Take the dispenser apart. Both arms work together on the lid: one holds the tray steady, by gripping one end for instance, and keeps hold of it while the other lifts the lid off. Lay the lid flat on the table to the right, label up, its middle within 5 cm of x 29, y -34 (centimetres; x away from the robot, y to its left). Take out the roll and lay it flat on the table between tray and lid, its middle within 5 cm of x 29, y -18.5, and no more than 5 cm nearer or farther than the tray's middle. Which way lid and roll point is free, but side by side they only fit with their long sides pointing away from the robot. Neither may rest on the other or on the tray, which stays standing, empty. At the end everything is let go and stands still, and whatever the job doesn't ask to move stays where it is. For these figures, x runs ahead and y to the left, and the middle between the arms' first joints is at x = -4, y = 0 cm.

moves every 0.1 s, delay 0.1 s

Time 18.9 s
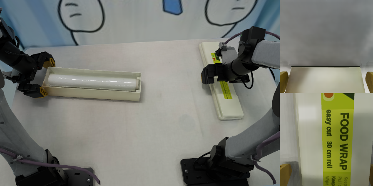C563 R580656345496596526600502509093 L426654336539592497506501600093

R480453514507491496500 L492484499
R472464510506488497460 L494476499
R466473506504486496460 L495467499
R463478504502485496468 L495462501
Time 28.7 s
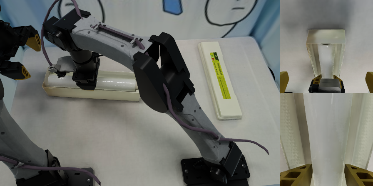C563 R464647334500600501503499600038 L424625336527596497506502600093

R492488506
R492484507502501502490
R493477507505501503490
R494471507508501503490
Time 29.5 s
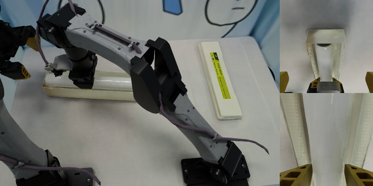C563 R464643333504600499503501600038 L424625336527596497506502600093

R507444503509501504490
R514450498509501504490
R514458497508501503490
R507453502510501506490
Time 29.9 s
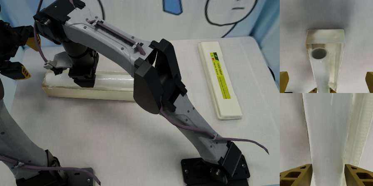C563 R467638330508600497503503600038 L424625336527596497506502600093

R500454507511501509490
R500460507510501507490
R501463507509501506490
R500463507509501506490
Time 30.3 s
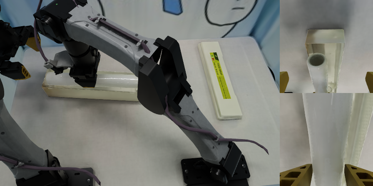C563 R468635330507600499503501600038 L424625336527596497506502600093

R499464507509500507490
R498467505508500507490
R499476503505500505490
R499490502502500502490
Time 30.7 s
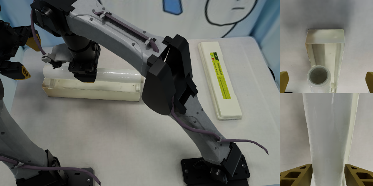C563 R468627331502600505503495600038 L424625336527596497506502600093

R499502501
R500506500
R500507500
R500507499
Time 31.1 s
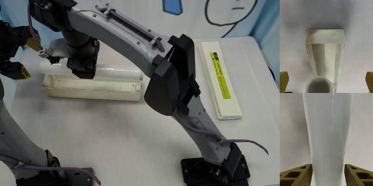C563 R468624332500600508504492600038 L424625336527596497506502600093

R500507500
R500506500
R500506500
R500506500
R500506500
R500504500
hold
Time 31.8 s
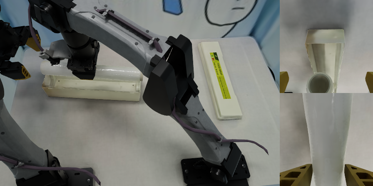C563 R468626332501600507503493600038 L424625336527596497506502600093

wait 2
R506500501500504500490
R512500502500507500490
R524500502499514500490
R531492504500519503490
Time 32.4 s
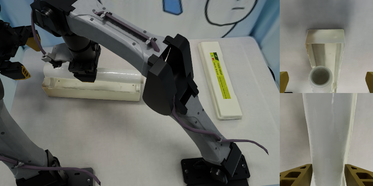C563 R469630331505600505506495600038 L424625336527596497506502600093

R539482508501524505490
R543479509501527505490
R543483507500528505490
R541489505500528504490
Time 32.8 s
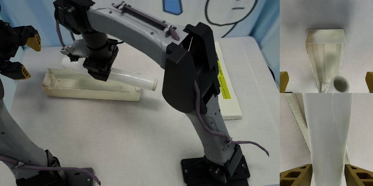C563 R481629333506600503528495596038 L424625336527596497506502600093

R541492504500528504490
R541492504500528504490
R541491504500529504490
R541491505500529504490
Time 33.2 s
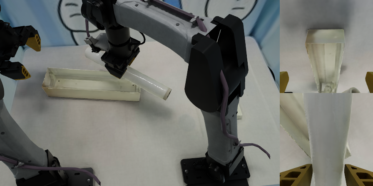C563 R494629336506600500554496584038 L424625336527596497506502600093

R542495504500528504490
R543499504500528504490
R531498501501520504490
R530500501501518504490
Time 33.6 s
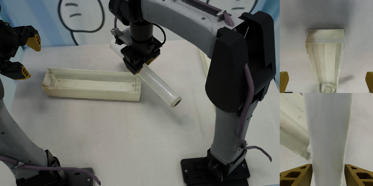C563 R508630338505600498576497565038 L424625336527596497506502600093

R533503502501519504490
R530503500501517503490
R534506502501518502490
R535508502502518502490
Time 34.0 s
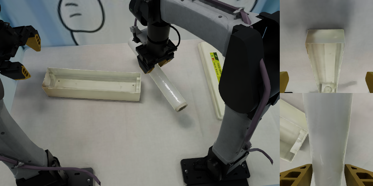C563 R518633340504600497586498550038 L424625336527596497506502600093

R536508501502518502490
R538509501502519502490
R538510501502519502490
R534509501502517501490
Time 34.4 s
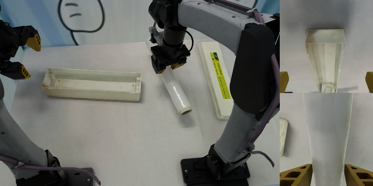C563 R529638342503600497594498533038 L424625336527596497506502600093

R531510500502515501490
R527509500502513501490
R523506499502511501490
R517507498502509501490
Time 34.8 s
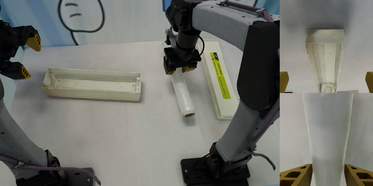C563 R539643343502600496598498518038 L424625336527596497506502600093

R512508498502506501490
R508506496502504501490
R507507496501503501490
R505507496
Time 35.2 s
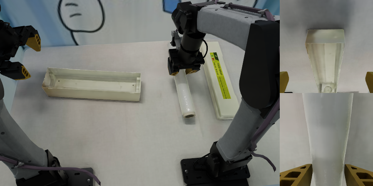C563 R542646344502600497599498513038 L424625336527596497506502600093

R505508496
R505507495
R505508494
R504510494
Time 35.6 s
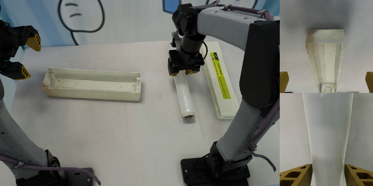C563 R542648344502600498599499512038 L424625336527596497506502600093

R504512494
R504511494
R504509494
R504507494
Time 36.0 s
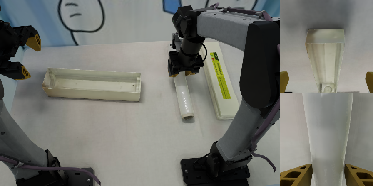C563 R542649344501600499599499512038 L424625336527596497506502600093

R504507494
R504507494
R504507494
R503505495
R501502497
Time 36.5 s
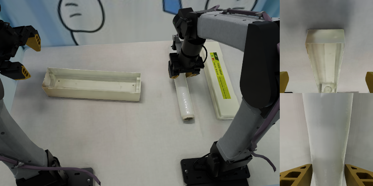C563 R543651343502600498599499511038 L424625336527596497506502600093

hold
hold
hold
hold
R500500500500501500526
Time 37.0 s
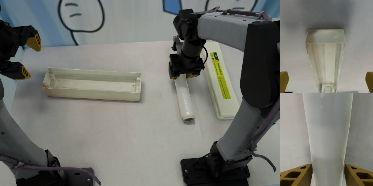C563 R543651343501600498599499511038 L424625336527596497506502600093

R500500500500501500526
R500500500500500500516
hold
hold
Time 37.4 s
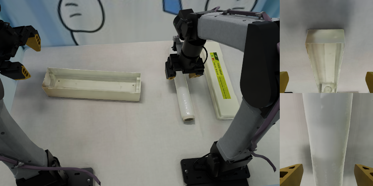C563 R543651343501600498599499510062 L424625336527596497506502600093

hold
R500490500
R500480500
R500467500502500500500
R498453506506500501500
R498442505512500502500
R498438501514500502500
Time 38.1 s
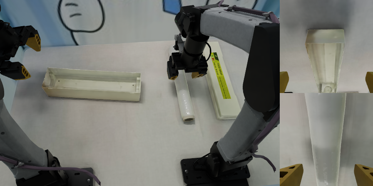C563 R544644340502600495599499510062 L424625336527596497506502600093

R499445497513500502500
R499454498512500501500
R498470501508500501500
R498481503505499500500
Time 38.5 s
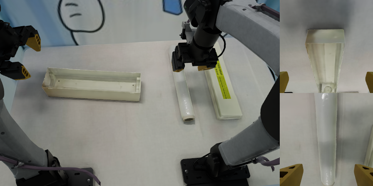C563 R544630338499600505600500509062 L424625336527596497506502600093

R497487504504499499500
R497489503503499499500
R497488504503499499500
R498489504503499499500
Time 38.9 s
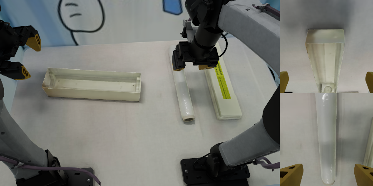C563 R544629338499600506600500509062 L424625336527596497506502600093

R499491504504499500500
R500494502
R500496501
R500498500
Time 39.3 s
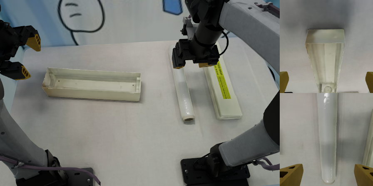C563 R544627338499600508600500509062 L424625336527596497506502600093

hold
hold
hold
hold
